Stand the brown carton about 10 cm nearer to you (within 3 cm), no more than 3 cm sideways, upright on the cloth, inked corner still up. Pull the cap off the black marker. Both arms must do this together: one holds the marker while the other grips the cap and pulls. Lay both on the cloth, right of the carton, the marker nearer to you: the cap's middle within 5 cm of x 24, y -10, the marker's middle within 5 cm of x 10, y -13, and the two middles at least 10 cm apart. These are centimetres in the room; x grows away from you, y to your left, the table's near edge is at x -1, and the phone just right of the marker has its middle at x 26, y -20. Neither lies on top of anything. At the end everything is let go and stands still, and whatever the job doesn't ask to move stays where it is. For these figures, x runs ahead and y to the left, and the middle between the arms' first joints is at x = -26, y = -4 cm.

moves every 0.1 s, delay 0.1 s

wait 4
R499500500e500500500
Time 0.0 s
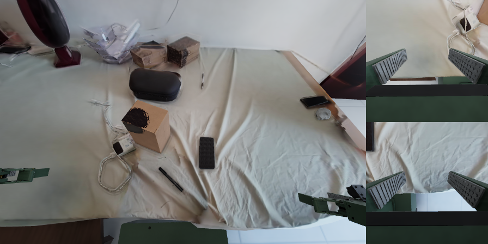C558 R606619258500596529600500502086e613606211 L387617275498595531600502501086e383601218

R497501501500501501500e499500501
R495501503499503502500e497500501
R493502504499505502500e496499503
R490503505499506503500e495500502
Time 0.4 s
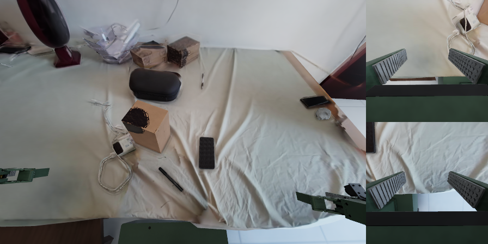C558 R605619259499596528600502498086e613606212 L387617275498595531600502501086e383601218

R487504506498507504500e494500503
R484503508498508504500e492499505
R482504508498509504500e491499505
R480504508498510505500e491499504
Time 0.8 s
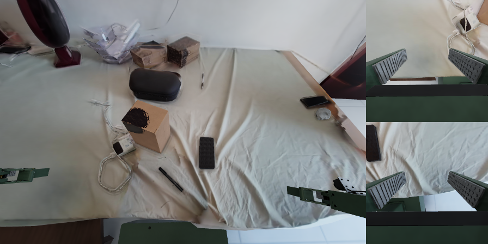C558 R599621262496597526599507486086e610605213 L387617275498595531600502501086e383601218

R478505509497511505500e490498505
R476505510497512505500e488498506
R474505509497513505500e487498506
R472506509496514505500e487497506
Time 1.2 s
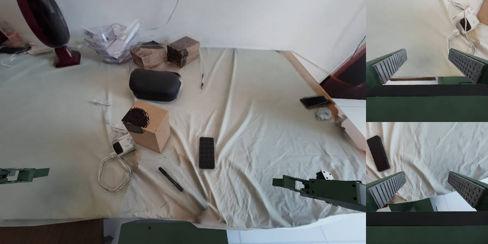C558 R589623266493597523594514468086e605605215 L387617275498595531600502501086e383601218

R471506509495514505500e486497507
R470505509496515505500e486497507
R468505509496516505500e485497506
R467506507495516505500e484496506
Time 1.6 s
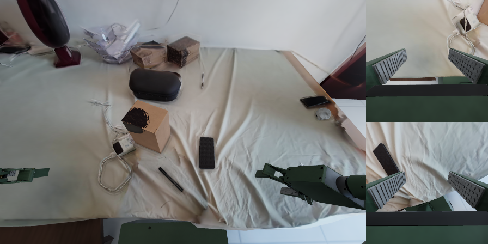C558 R576626270490598518582518446086e599603218 L387617275498595531600502501086e383601218

R466506507495517505500e484496506
R466506506495518504500e484495506
R466506505495518503500e484494506
R465506505495518503500e483494506
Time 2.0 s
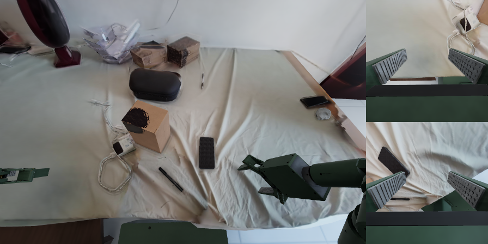C558 R561628273488598514563518424086e592601221 L387617275498595531600502501086e383601218

R465506504495518503500e483494506
R466505502495518502500e483493505
R466505501495519502500e483493505
R466505501495519502500e483493505
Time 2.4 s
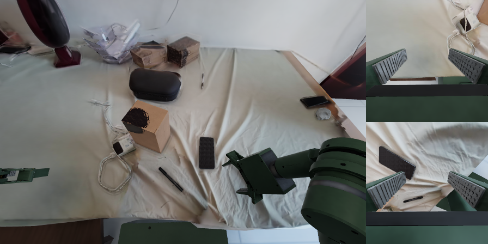C558 R546631274488599509538514408086e585599223 L387617275498595531600502501086e383601218

R467505500495518501500e483492504
R468505499496518500500e483492504
R470505499496518500500e485493503
R471505498496518500500e485492502
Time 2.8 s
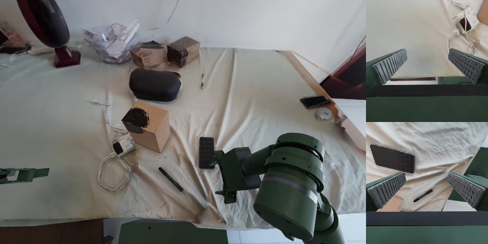C558 R532633274489599506509507401086e577595224 L387617275498595531600502501086e383601218

R472504498497518500500e485493501
R474504498498518500500e486493501
R475505497498517500500e487493501
R477504496497516499500e486492501
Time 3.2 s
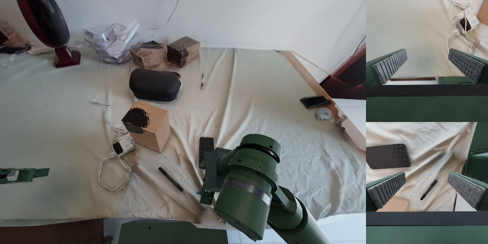C558 R520635273490599505481503402086e571592225 L387617275498595531600502501086e383601218

R479504497498516499500e486492501
R480504497499515499500e489493500
R482503497499514499500e489493501
R483503497499513499500e490493500
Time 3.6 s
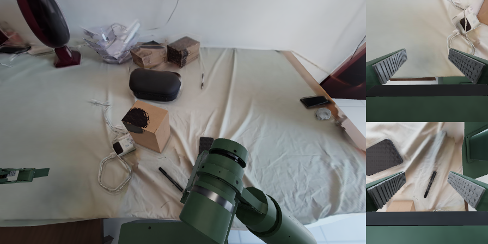C558 R511637271492600504458501409086e566589225 L387617275498595531600502501086e383601218

R485503497499512499500e491494500
R487502498499511500500e492495499
R489502498500509500500e493496499
R491502498500508499500e494496499
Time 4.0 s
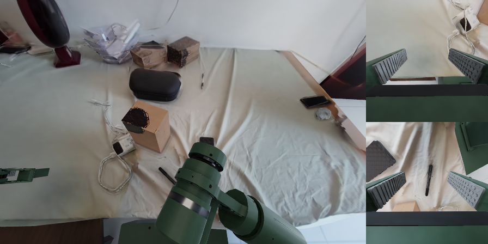C558 R505638270494600504442500418086e562586225 L387617275498595531600502501086e383601218

R493502498499507499500e494496500
R494501499500506500500e496497500
R495501499500504500500e498499500
R498501499e498499500
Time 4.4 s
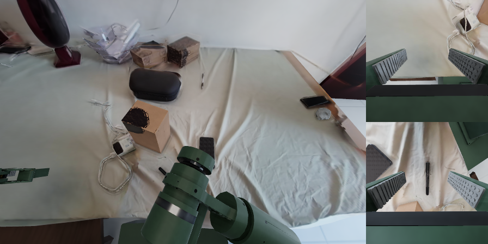C558 R502639269495600504434500425086e560585225 L387617275498595531600502501086e383601218

Re499500500
hold
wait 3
R498512501500500500475 L520503499500508500490
R496524503500500500475 L540505498501516499490
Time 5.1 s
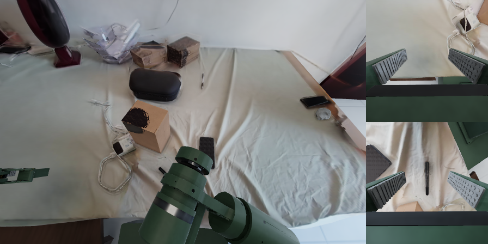C558 R502640269495600504434500425083e560585225 L389617275499595531600502498086e383601218

R498529503500499500460 L551507496501520499481
R499531502500499500471e510505502 L556508495500523499490
R499525501500500499485e510503504 L558507496500524499483
R501517501 L558507496501523499490
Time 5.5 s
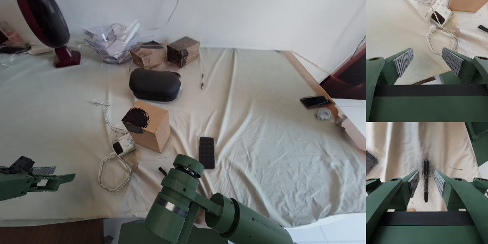C558 R500652270495600504435500424032e562587224 L412620274510595531594500467062e388603217

R500510501 L550507496501520499486
R500507500 L542506496500517500494
R500504500500500500470 L522503498500509500500
R501502500500500500470e507499506 L505500500
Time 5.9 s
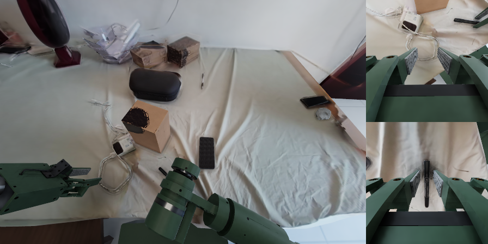C558 R500656270495600505434500425025e563587224 L431623273519594527582500443045e393604218

R500500500500500500480e507498507 L500500500
R501500502500500500489
R500500501500500500489
R500500500500500500489
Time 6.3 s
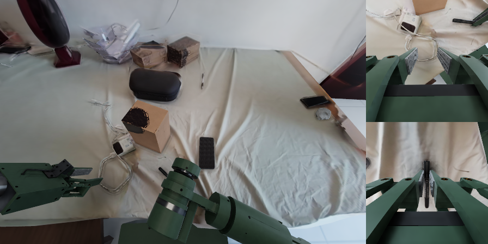C558 R500656270495600504434500424011e564587226 L432623273520594527582500442045e393604218

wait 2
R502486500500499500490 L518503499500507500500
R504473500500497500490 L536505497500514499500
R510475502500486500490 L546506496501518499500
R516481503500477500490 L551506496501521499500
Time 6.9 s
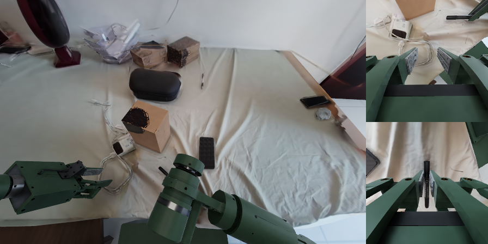C558 R502649270495600504440500420011e566586228 L442624272524594525572500431045e395603219

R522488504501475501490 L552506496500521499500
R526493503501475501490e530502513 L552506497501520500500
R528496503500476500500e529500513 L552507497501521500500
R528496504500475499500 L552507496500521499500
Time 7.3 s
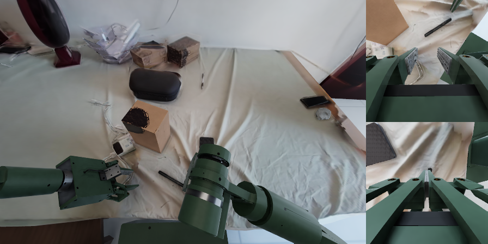C558 R511645271493600502474500403000e575586233 L465627271532593517546500411045e400601223

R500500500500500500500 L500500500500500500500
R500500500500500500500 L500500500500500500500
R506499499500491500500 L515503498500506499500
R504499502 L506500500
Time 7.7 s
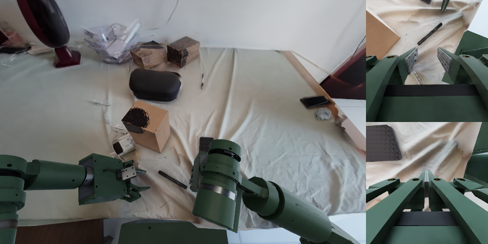C558 R515644272493600501488500401000e579586235 L473628270534593513536500407045e403599225

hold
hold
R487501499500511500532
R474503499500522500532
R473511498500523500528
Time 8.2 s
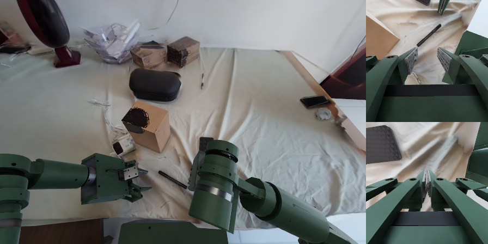C558 R512644272494600502476500403013e577586234 L474628270535593513535500406045e404599225

R477518499500523500510
R487523499499513500500
R496526499
R499519500
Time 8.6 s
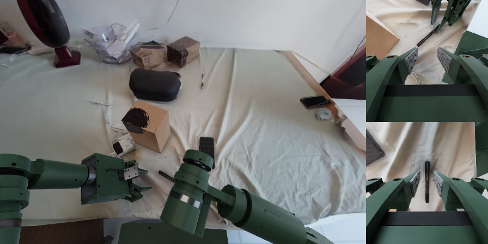C558 R504653272494600503453500412030e570586230 L474628270535593513535500406045e404599225

R500511500
R500505500500499500470
R500502500500499500470
R500500500500500500480
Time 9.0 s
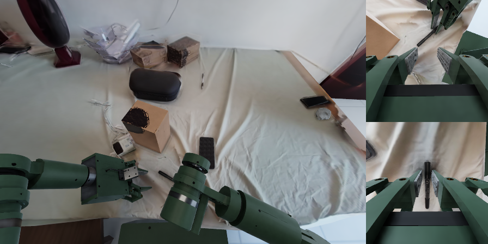C558 R504657272494600503454500411015e570587229 L474628270535593513535500406045e404599225

R500500500500500500492
R500500500500500500489
R500500500500500500489
R501487500500499500489 L509501499500504500500
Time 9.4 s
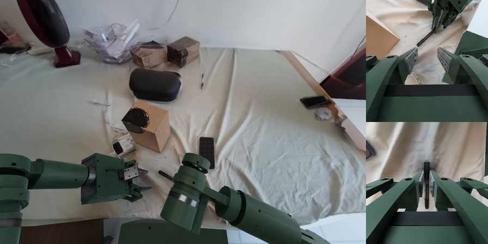C558 R504657272494600503454500411011e570587230 L474628270535593513535500406045e404599225

R503475500500497500490 L519502498500508500500
R511474501501487500490 L524502498500510500500
R519478502501478500490 L526503499501511500500
R525485502500476500490 L525502499501510500500
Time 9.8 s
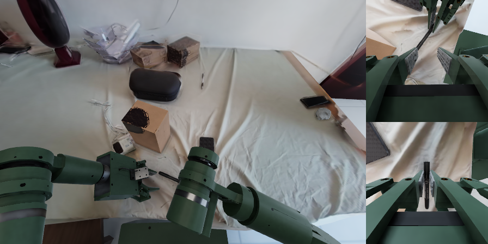C558 R508648272494600502467500405011e573586232 L482629270536593509524500403045e407596227

R529491502500476500490 L522502498500509500500
R530494503500477500490 L518501498500508500500
R530494503500477500490 L514501499500506500500
R518496502500488500490 L508501500500503500500e508500498
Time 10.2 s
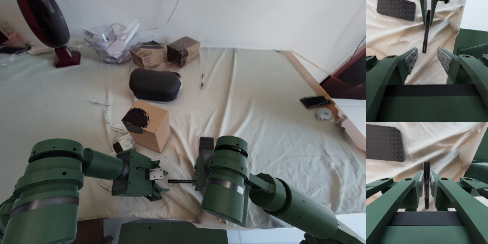C558 R520644272494600500504500400011e583586236 L491630269537593504512500401045e411594230

R505499501 Le505502496
hold
hold
hold
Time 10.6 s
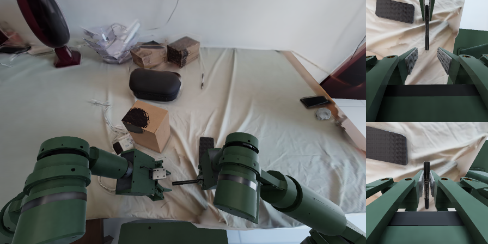C558 R522643273494600499510500401011e586586237 L493630269537593504510500401045e413593229

L506510500
L513520501
L515524501500500500492
L515525500500500500492
L511519500500500500489e509506489
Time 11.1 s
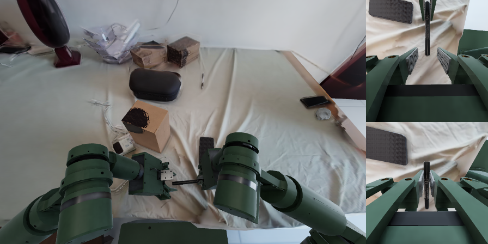C558 R522643273494600499510500401011e586586237 L498638270537593504510500401039e415595228

L507513500e509505490
L504506499500500500466
L501501499500500500468
L500500500500500500481
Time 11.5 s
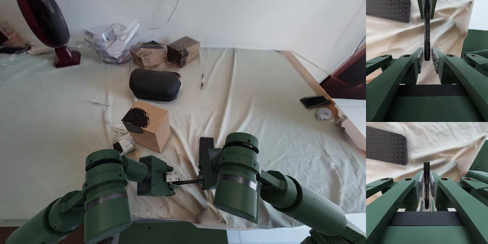C558 R522643273494600499510500401011e586586237 L500643270537593504510501401016e417596225

L500500500500500500488
L500500500500500500488
L500500500500500500488
L496500499
L491500499
L485500499
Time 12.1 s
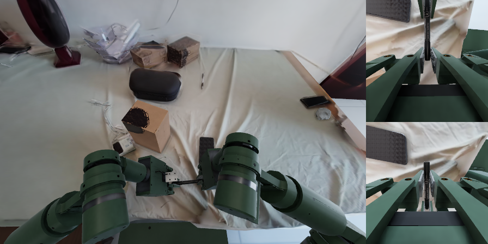C558 R522643273493600499510500401011e586586237 L499643270537593505510501401013e416597224

L482500498
L479500498e491508491
L476500498e489509491
L486500498
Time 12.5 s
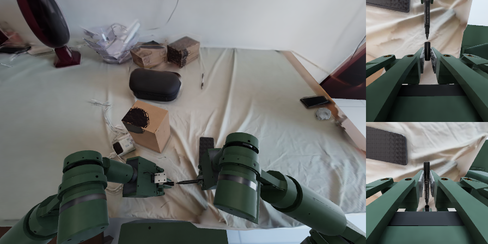C558 R522643273493600499510500401011e586586237 L491643269537593504510501401013e412599222

L497500500
hold
hold
R505504493 L510501516500493500490
R510508487500502500490 L521502533500485500490
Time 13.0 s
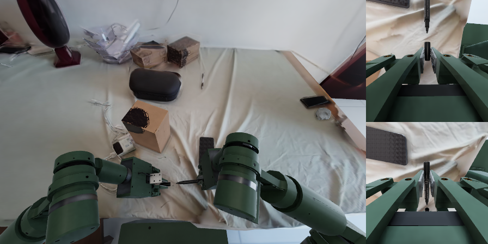C558 R523643272494600499510500401011e586586237 L489643271537593505513501401013e412599222

R511516487500503500490 L527502542500480500490
R509521488500503500490 L530501546500478500490
R506520492 L533505545500479500490
R502518497 L533509543500480500490
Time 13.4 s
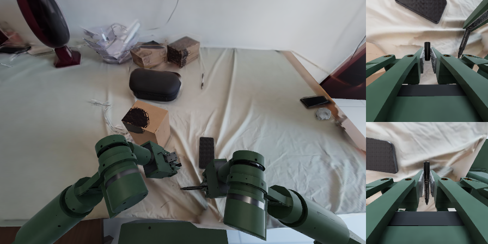C558 R527650267493600500506500400011e591592232 L501645289534593516542501409013e423593226

R501514499 L525519527500488500490
R501510499 L517528512
R500507499 L507523504e496495508
R500505500 L501513501e491498508
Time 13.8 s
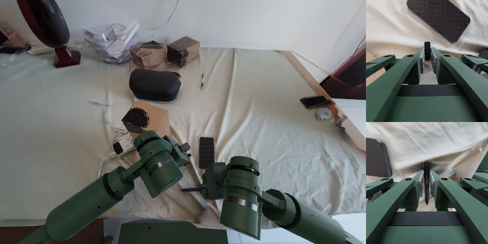C558 R527655267493600500506500400011e592594230 L511653299531593521554500416013e431586229

R500503500500501500525 L498506502500500500524
R500500500500501500525 L500501500500500500524
R500500500500500500523 L500499500500500500521
R500500500500500500508 L500500500500500500505
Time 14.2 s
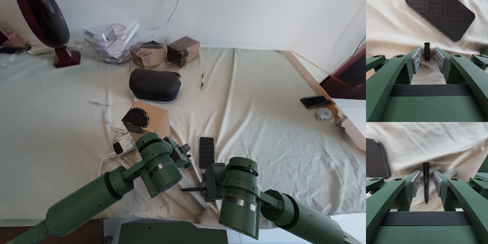C558 R527656267494600500505500400031e592594230 L511656300531593521554500416033e429585231

hold
hold
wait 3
R500488500 L494481496
R499477501 L488463492
